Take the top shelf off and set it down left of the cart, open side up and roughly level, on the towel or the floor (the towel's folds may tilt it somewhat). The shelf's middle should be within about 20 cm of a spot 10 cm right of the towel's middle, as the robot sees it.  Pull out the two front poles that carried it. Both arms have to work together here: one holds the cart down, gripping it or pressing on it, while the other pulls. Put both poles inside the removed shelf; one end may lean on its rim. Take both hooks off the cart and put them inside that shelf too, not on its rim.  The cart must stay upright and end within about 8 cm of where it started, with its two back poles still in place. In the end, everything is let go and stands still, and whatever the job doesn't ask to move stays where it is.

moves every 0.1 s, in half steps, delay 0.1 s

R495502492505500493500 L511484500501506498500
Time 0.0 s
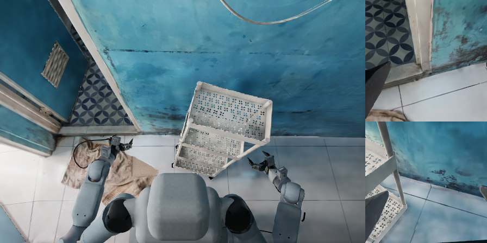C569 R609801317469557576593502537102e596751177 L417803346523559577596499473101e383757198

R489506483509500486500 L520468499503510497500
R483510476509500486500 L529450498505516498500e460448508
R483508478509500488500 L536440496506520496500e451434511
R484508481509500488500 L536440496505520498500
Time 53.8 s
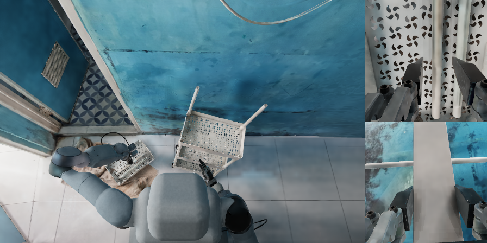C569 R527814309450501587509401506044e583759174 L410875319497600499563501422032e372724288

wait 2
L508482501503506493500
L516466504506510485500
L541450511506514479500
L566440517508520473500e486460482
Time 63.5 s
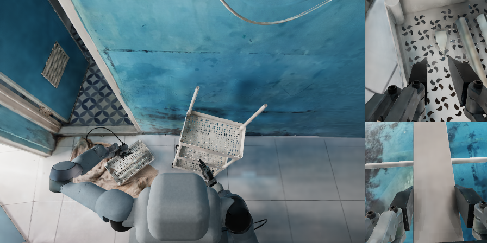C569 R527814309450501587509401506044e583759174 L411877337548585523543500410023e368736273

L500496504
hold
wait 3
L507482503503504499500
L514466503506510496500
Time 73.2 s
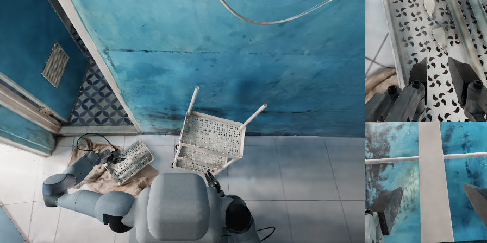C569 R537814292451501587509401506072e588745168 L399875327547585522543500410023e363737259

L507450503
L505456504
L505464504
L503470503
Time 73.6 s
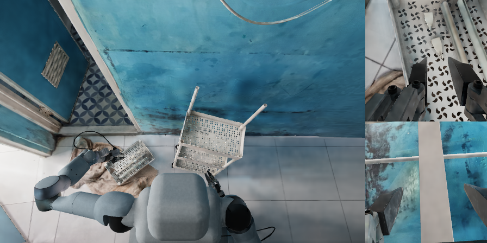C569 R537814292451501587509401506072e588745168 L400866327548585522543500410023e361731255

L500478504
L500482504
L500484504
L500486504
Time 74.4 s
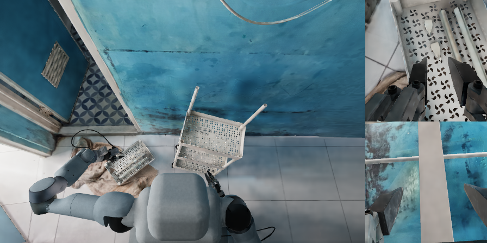C569 R537814292451501587509401506072e588745168 L400859327548585522543500410023e359726253

L499494504
hold
hold
hold
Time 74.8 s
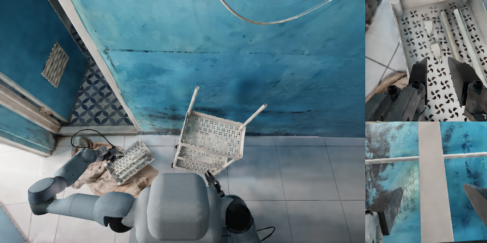C569 R537814292451501587509401506072e588745168 L400859328548585522543500410023e359726252

hold
hold
hold
hold
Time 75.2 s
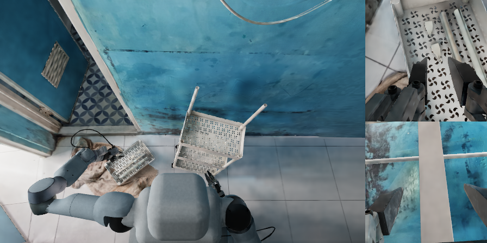C569 R537814292451501587509401506072e588745168 L400858328548585522543500410023e359726252

hold
hold
hold
hold
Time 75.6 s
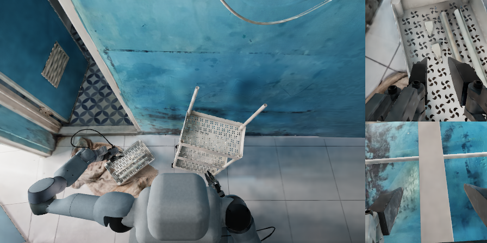C569 R537814292451501587509401506072e588745168 L400858328548585522543500410023e359726252

hold
hold
hold
hold
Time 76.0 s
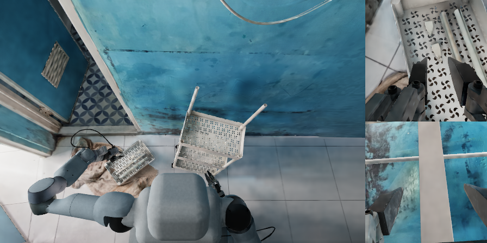C569 R537814292451501587509401506072e588745168 L400858328548585522543500410023e359726252

done
